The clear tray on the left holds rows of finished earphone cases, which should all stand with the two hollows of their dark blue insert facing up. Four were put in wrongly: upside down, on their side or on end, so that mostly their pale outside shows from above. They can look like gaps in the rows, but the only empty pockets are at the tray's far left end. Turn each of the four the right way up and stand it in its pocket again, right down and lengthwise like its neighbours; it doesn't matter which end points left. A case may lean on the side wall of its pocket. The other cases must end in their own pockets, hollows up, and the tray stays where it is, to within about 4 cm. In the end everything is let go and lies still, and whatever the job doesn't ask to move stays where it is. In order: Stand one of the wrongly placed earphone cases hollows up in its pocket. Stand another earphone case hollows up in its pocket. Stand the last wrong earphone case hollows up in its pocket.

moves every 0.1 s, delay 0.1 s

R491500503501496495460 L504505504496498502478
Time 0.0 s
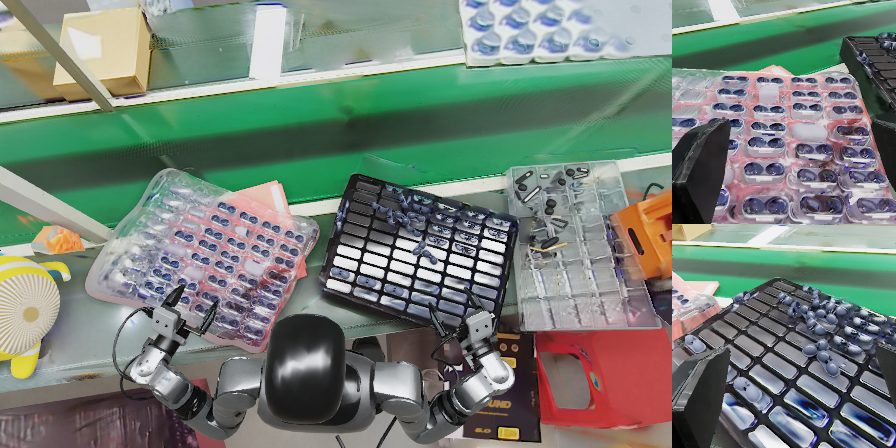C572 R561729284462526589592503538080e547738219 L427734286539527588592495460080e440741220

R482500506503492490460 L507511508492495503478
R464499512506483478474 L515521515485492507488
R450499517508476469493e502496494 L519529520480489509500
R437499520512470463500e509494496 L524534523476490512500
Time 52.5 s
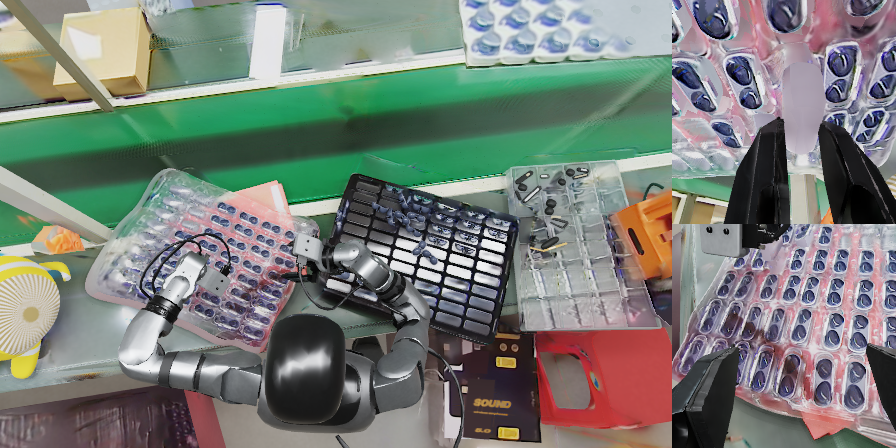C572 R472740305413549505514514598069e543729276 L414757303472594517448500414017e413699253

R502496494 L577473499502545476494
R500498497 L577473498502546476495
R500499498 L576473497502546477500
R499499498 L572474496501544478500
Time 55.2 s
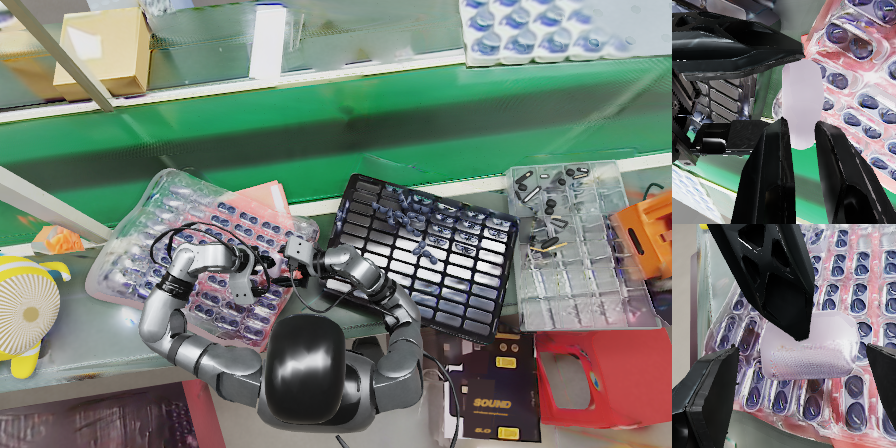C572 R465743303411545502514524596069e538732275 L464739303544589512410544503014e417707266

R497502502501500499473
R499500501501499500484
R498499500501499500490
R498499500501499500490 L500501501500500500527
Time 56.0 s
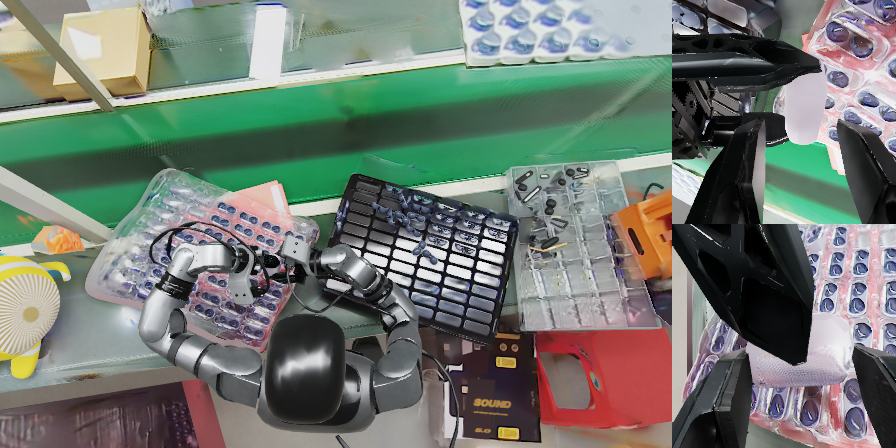C572 R464744303411546503515523596052e537732275 L464737303544589512410544503040e417706265

R500498499516492499490 L486469483498501500500
R499496498533484498490 L489472480497502500500
R497494496545477498490 L496480479495503499500
R496493494556471497490 L499491486496502499500
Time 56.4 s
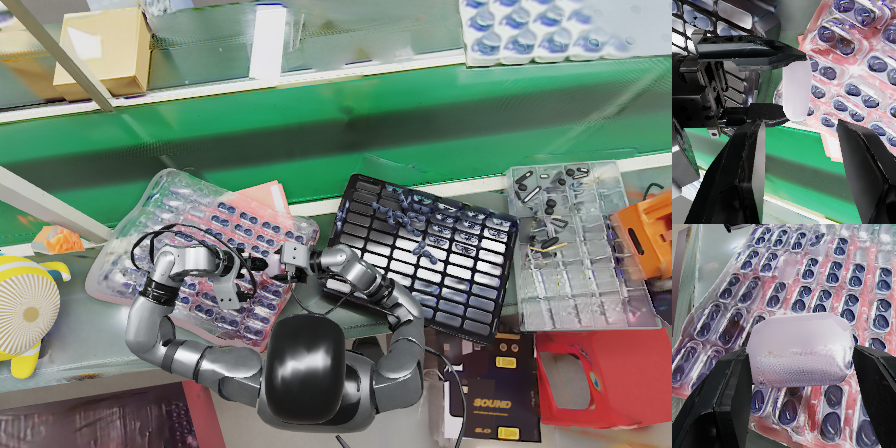C572 R464743303412547504503498600052e540730276 L459728299544589512410544503040e415699262

R495493492560468497490 L500497493e499490495
R496493492562467497490 L500500498e500492498
R497495493562467497490 L499502499
R497494494562468497490e502490507 L497506499
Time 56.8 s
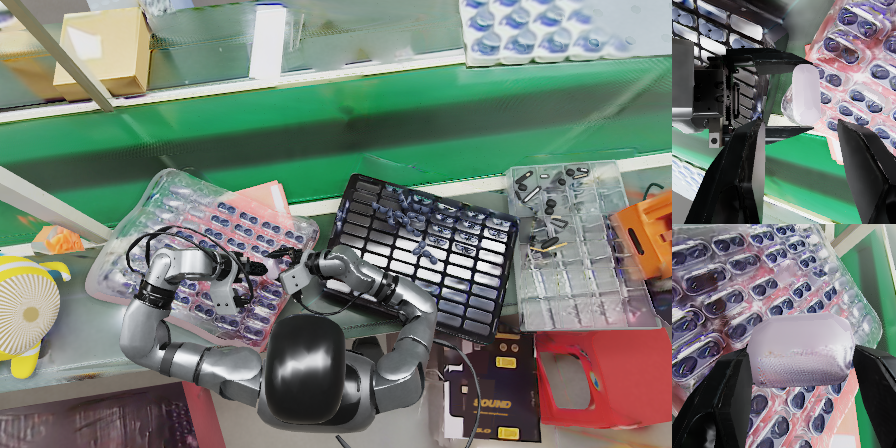C572 R463741302411546504469434569052e545726278 L460725296545589509411545504040e415696260

R498495494562468496490e500489508 L497503500
R499495496562469496490 L498501501
R500495497563468496490
R500497496562469496490
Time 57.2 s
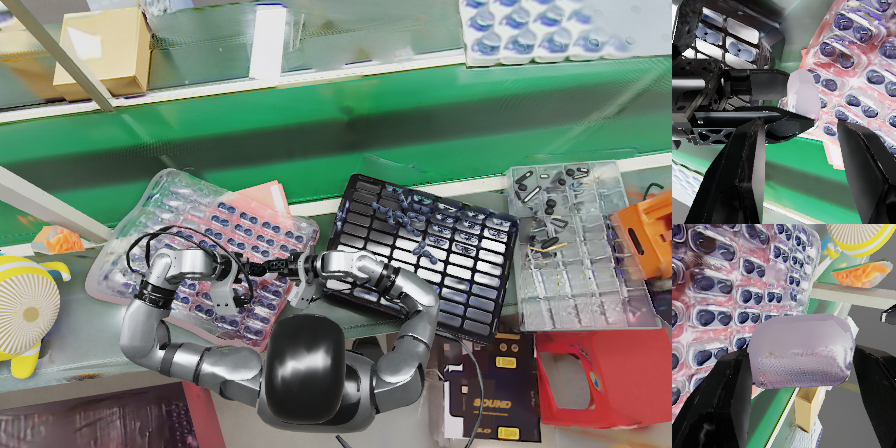C572 R461738299411545503455411489052e545721281 L459726296545589508410544503040e415696260

R500498496561469496490
R500496497559471496490
R500495499557473497490
R500495501544479498490
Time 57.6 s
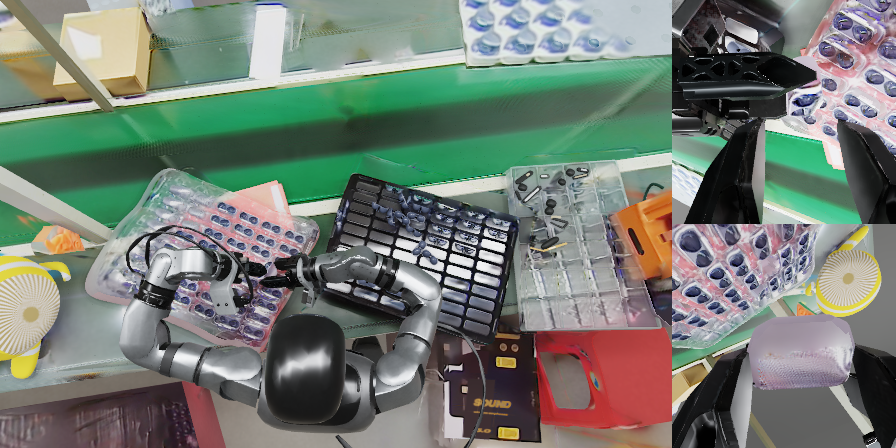C572 R461738297411546501472448420052e545715284 L459726296544589508410544503040e415696260

R500494502533485499490
R499495503517493501490
R500495504508497502490
R500495505503500502490
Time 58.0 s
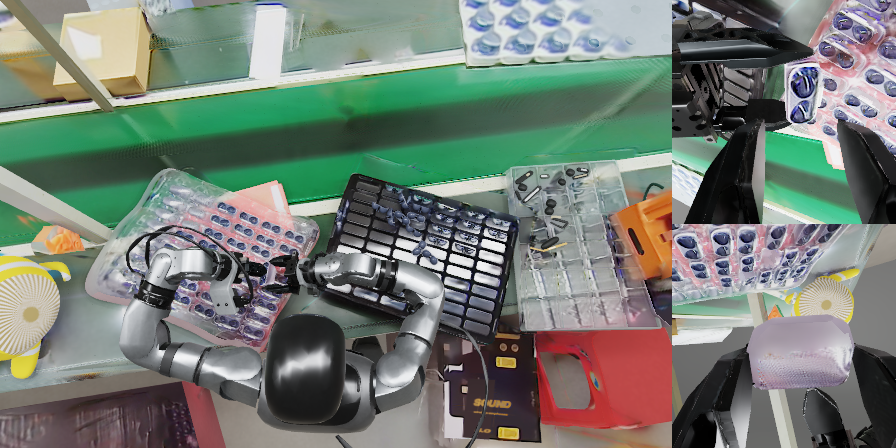C572 R461737296412547501487479403052e546712285 L459726296544589508410544503040e415696260

R500496504
R500496505
R500496505
R500496504
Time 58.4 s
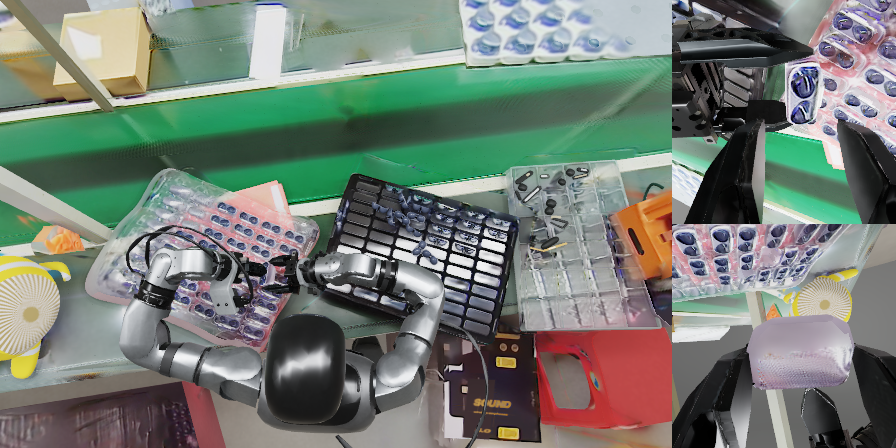C572 R461737296412547501488480403052e546712285 L459726296544589508410544503040e415696260

R500496504
R500497503
R500499502
hold
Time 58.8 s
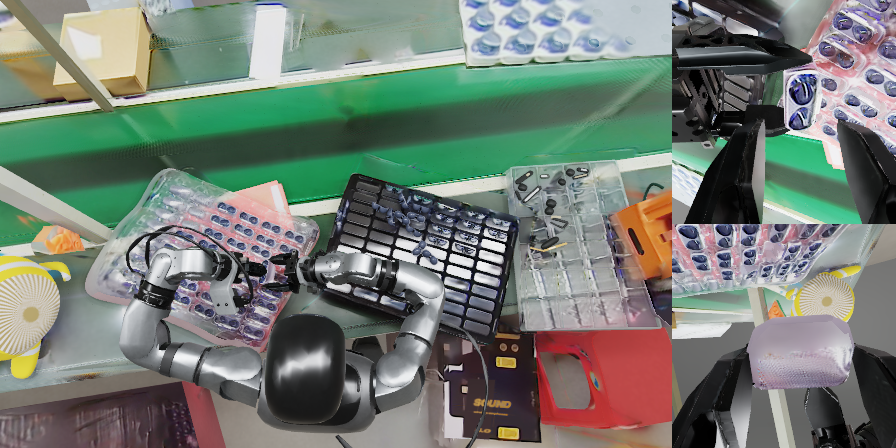C572 R461736297411546502488481403052e546712285 L459726296544589508410544503040e415696260

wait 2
L504509501501500499500
L507518501502499498500
L508521502
L508518503
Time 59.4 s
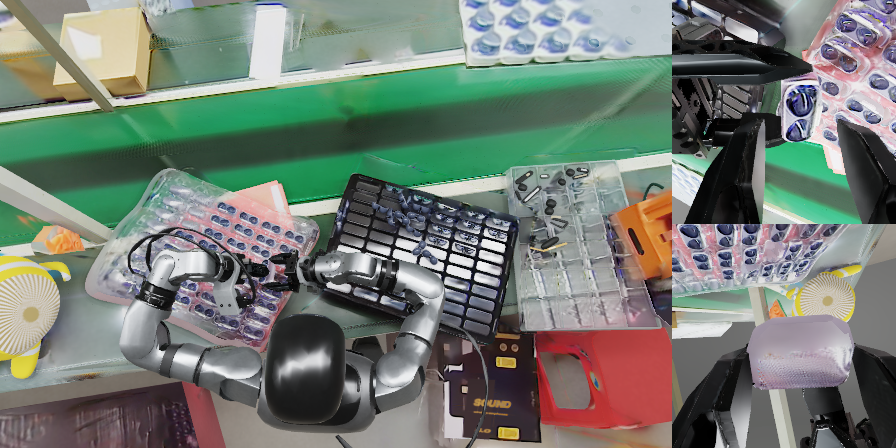C572 R461736297411546503487481403052e546712285 L460730296546588509411546502040e415697259

Re501492502 L507509503502500499470
Re501491502 L504505501501500500470
L502501500500501500482
R500502498 L500502500500500501488
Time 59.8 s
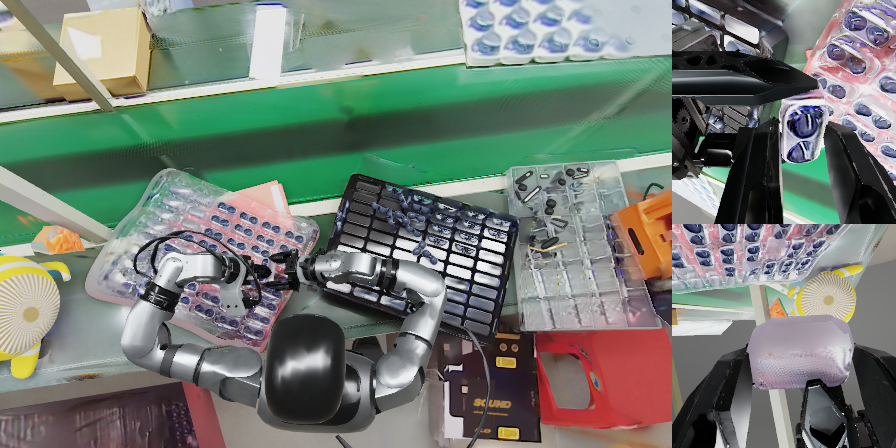C572 R461736298411545503487482402052e546710285 L463733297547588511412547503023e415698259

R500501498499500500518 L500501500500500500488
R500501498499500500518 L500501500500500500488
R509496498499500500513 L495492499
R519491499e518484495 L491484498
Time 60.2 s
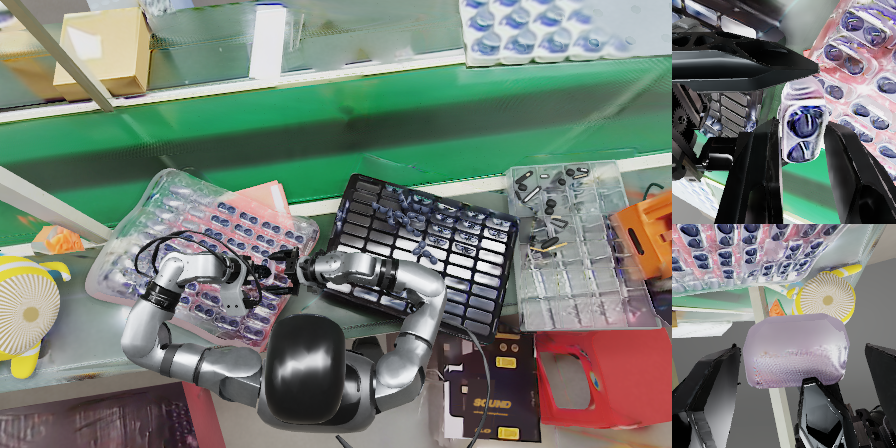C572 R462736297411545503487481403069e547710285 L462733297546588511411546503023e415697259

R525486498e523481492 L474489501498488505490
R524484496 L459500503497476510490
R513490495 L446516508496463516490
R504493497 L442527511496459518490
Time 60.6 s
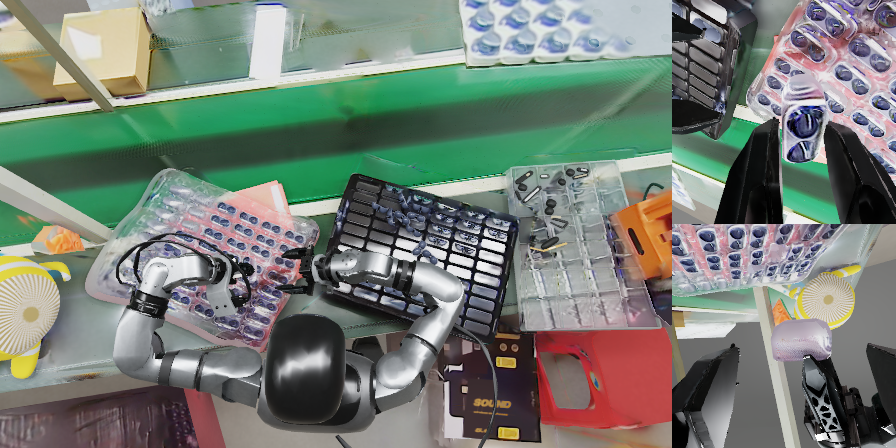C572 R470733297411546503486480403070e554705283 L451731297535592517408537485023e414693254

R499497499 L439533514497456520490
R500498500 L436534514497454521490
R500498501 L434534514497453522490
R500498501 L432534513497452523490
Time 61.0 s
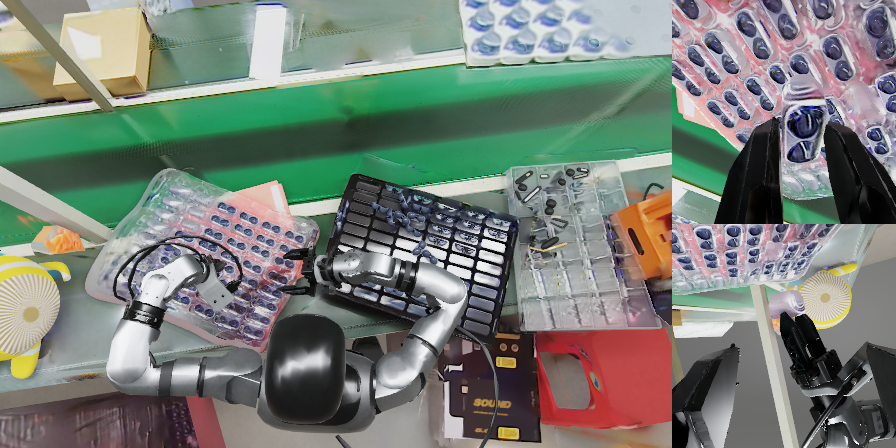C572 R470732297411546502487480403070e555704282 L430742301501598521423515438023e414689249

L442538510498460520490
L450541507498467517490
L468536503499481511490
L481528501500491507490e500524505
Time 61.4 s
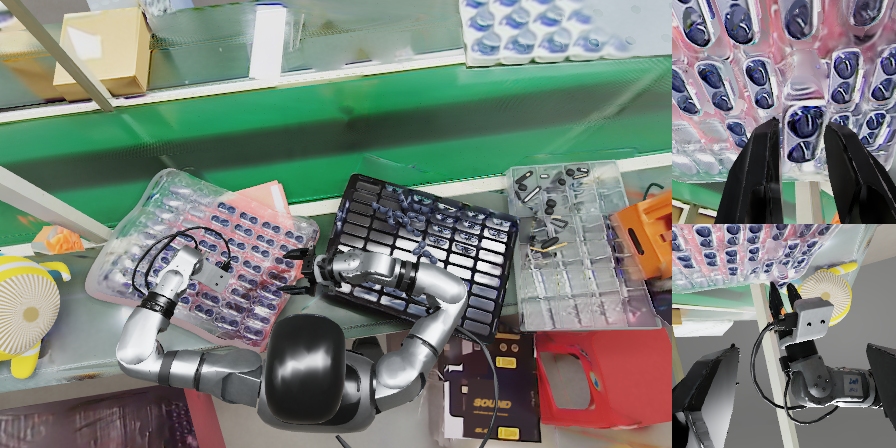C572 R470732297411545503487480403070e555704282 L414757304475596511456499410023e413698254

L490514500501498504490e500514500
L496503505503500502490
L497493508504500502490
L498497504
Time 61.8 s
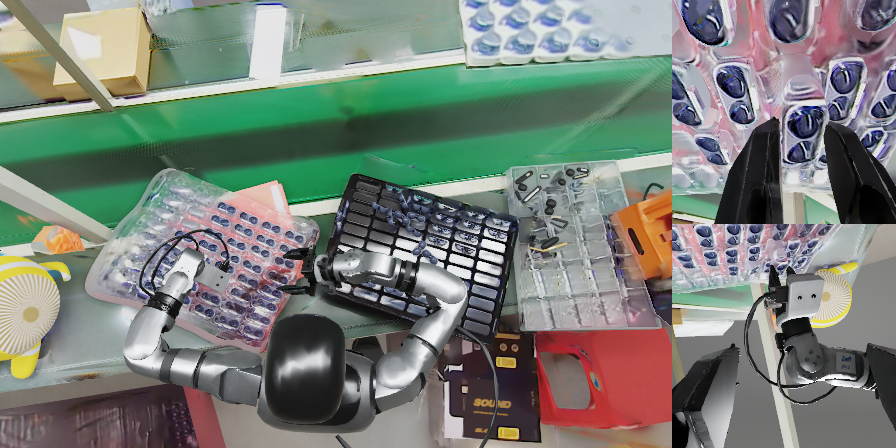C572 R470732297411545503487480403070e555704282 L411763304471595509461497408023e413703256

L498498503
L499498502
L499498502
hold
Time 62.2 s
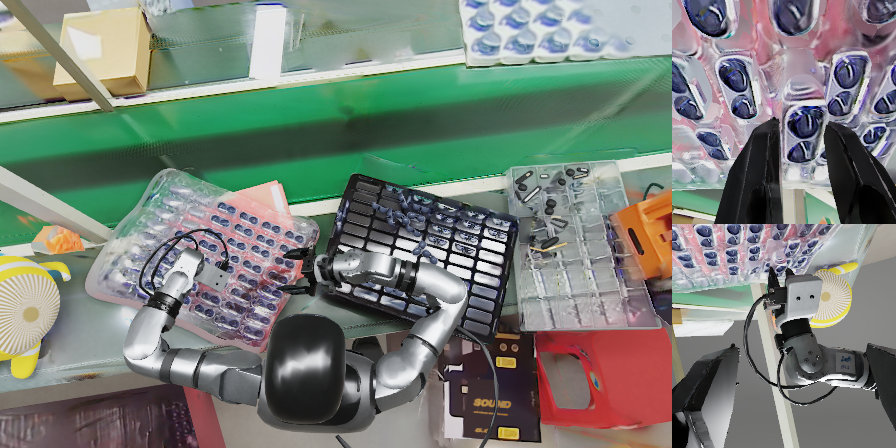C572 R470732297411545503487480403070e555704282 L410763304470595510461497408023e413703256

hold
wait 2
L500507500
L499515500500501499490
L499523500
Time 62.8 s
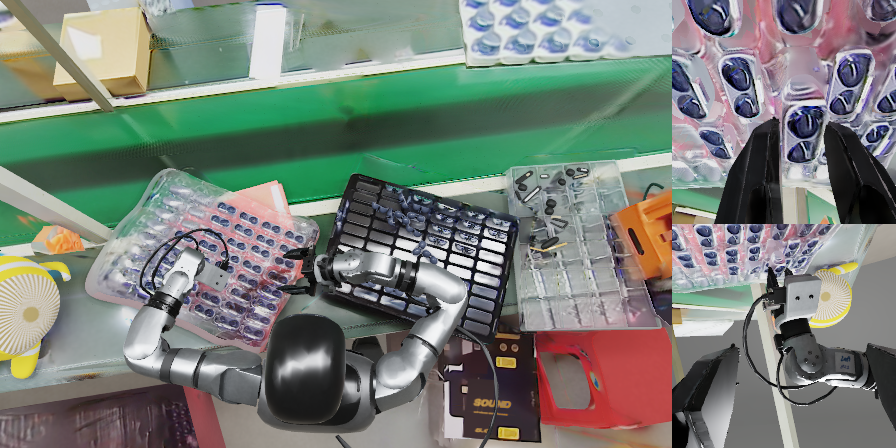C572 R470732297411545503487480403070e555704282 L410763305470595511460498408023e413704256

L498527498
L498523498
L497517497
L498510498499500500514
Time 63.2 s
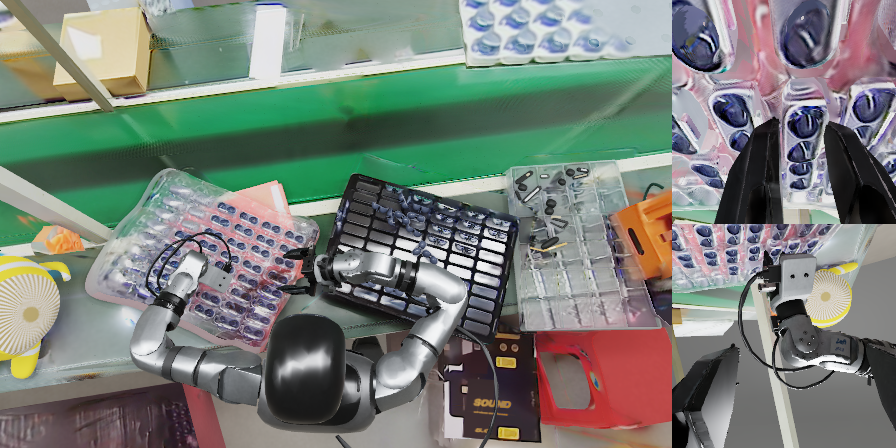C572 R470732297411545503487480403070e555704282 L410771305471595511460498408023e414708257

L499505497499500500507
L500503497
L500503498
L500503498
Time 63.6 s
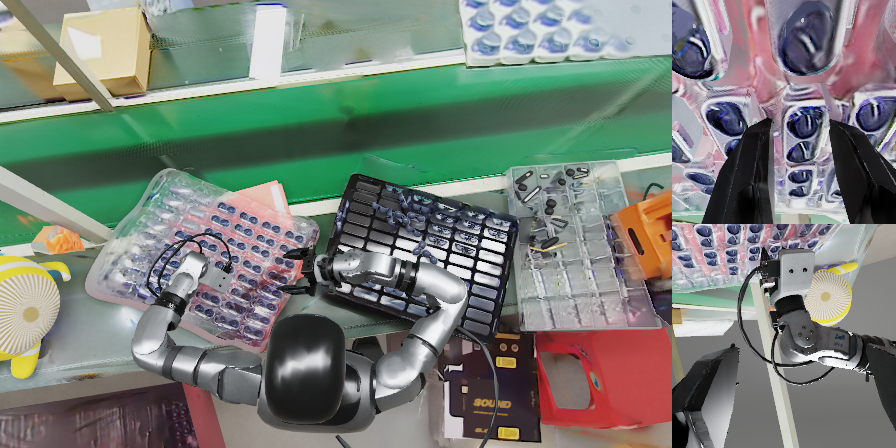C572 R470732297411545503487480403070e555704282 L410772305471595511460498408030e414709257

L500503497
L500502498
L500502498
L500502498
L500502498
L500501498
L500501498
L500501498
L500501498
L500501498
hold
L500491499
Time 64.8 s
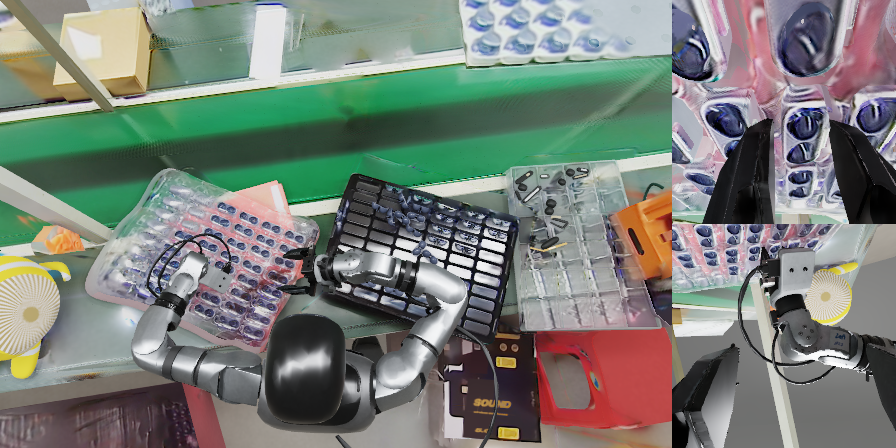C572 R470732297411545503487480403070e555704282 L410772305471595511460499408030e414709257

L500480499
L501459501
L503443506
L505447507503500498521
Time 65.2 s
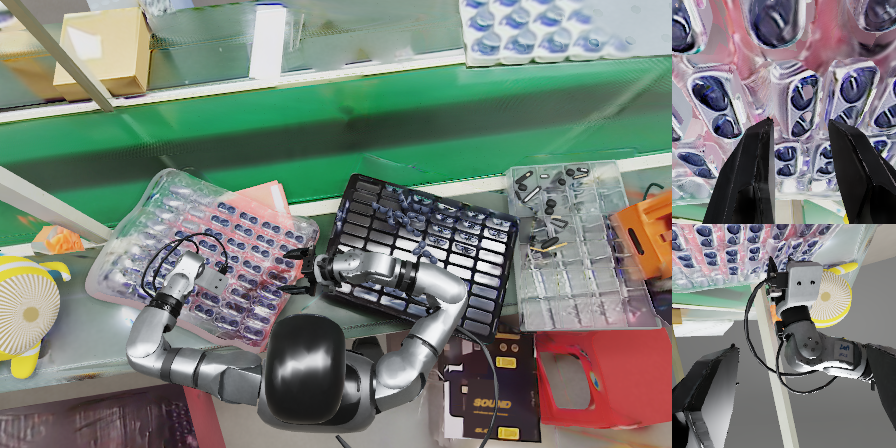C572 R470732297411545503487480403070e555704282 L408765303469595508460495408030e413705256

L507458506502500497521
L506476506502500498511
L503485506503500498500
L502492505503500499500
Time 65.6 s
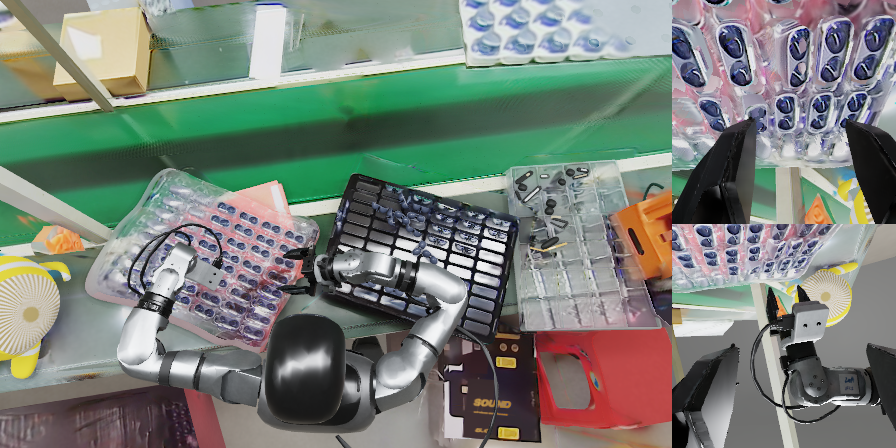C572 R470732297411545503487480403070e555704282 L409753303470595508461495408050e413698254

L502493506503500499500
L501493506503500499500
L501493506503500499500
L502495505
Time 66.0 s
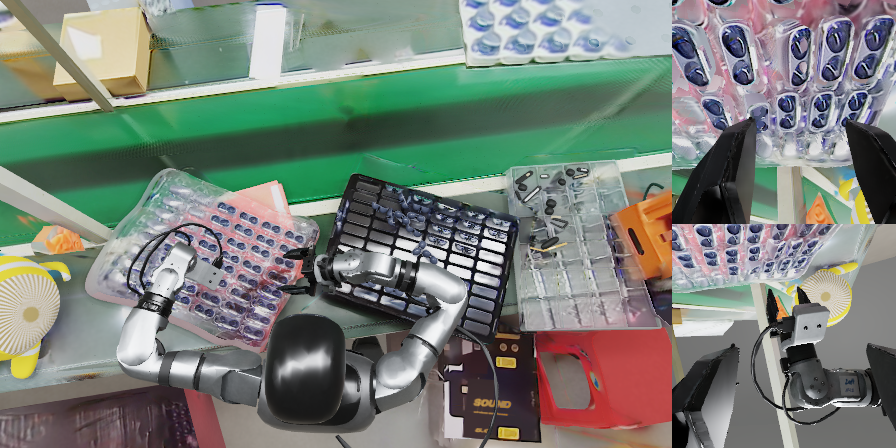C572 R470732297411545503487480403070e555704282 L409753304470595508460496408050e413698254

L500496503
L500498502
hold
hold
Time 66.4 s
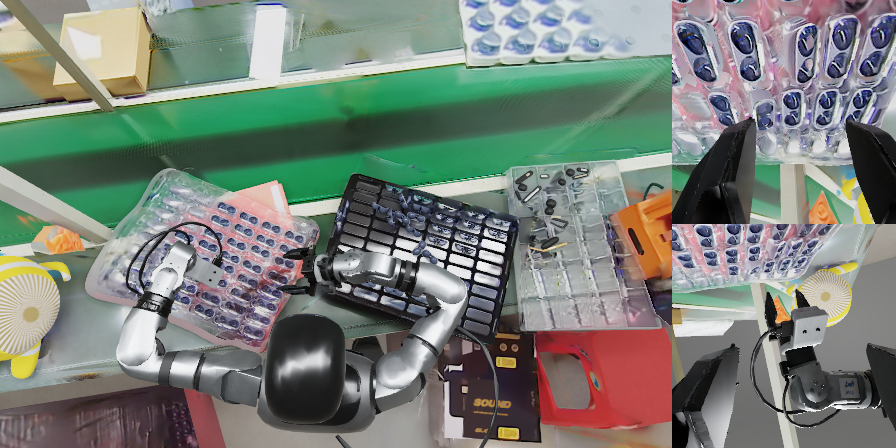C572 R470732297411545503487480403070e555704282 L410752305471595510460497408050e413698254

hold
hold
hold
hold
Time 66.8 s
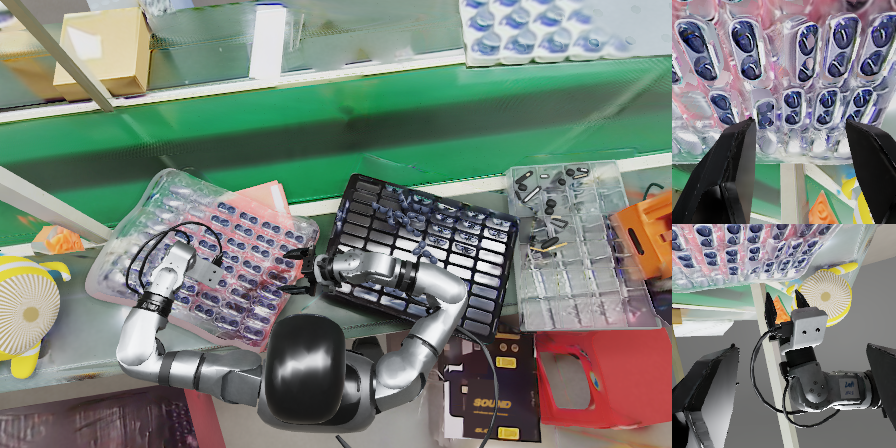C572 R470732297411545503487480403070e555704282 L410752305471595510460497408050e413698254

hold
hold
hold
hold
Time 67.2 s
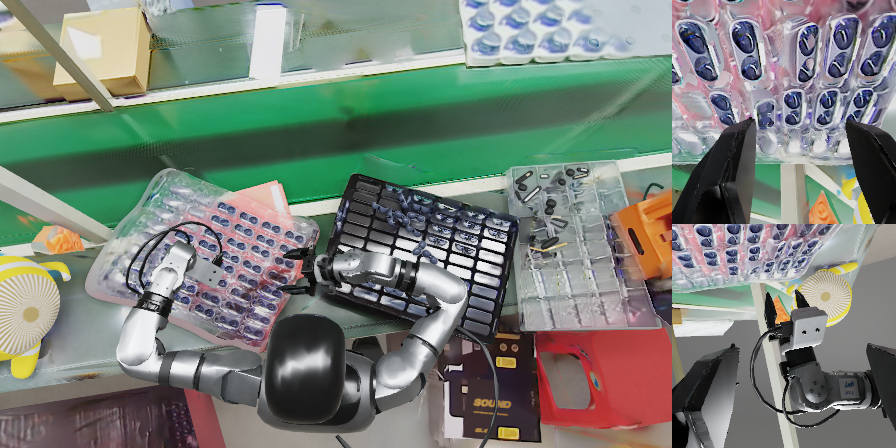C572 R470732297411545503487480403070e555704282 L410752305471595510460497408050e413698254

hold
hold
hold
hold
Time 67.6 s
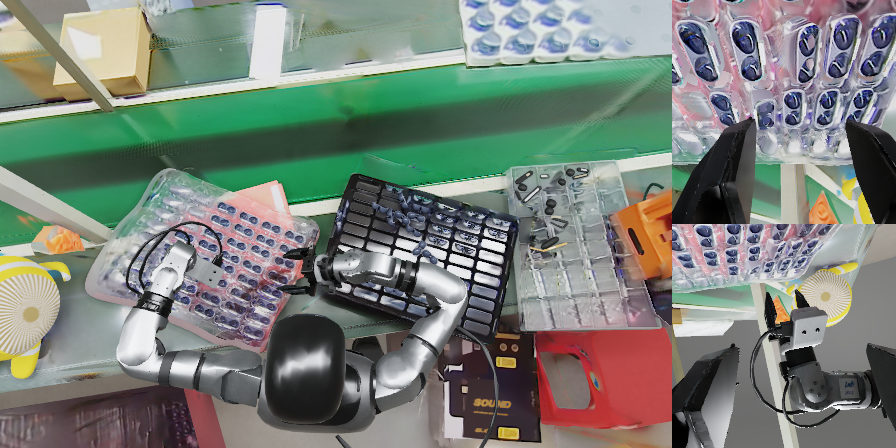C572 R470732297411545503487480403070e555704282 L410752305471595510460497408050e413698254

done
